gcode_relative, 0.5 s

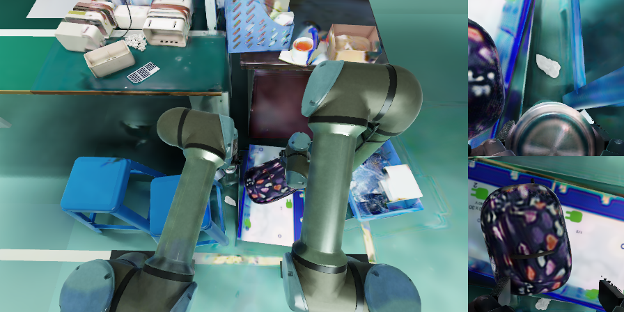R 450 -223 495, -1 0 -100, -99 -17 1, 87. L 535 46 313, -18 2 -98, -9 99 4, 75. Camera 71 7 1531, 40 1 -91, 1 -100 -1

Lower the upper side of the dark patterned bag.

T1 G91 G1 X0.0 Y0.0 Z0.0 A0.0 B0.0 C0.0 S87.2
T2 G91 G1 X-5.9 Y11.4 Z123.4 A-0.1 B-2.9 C0.0 S35.3
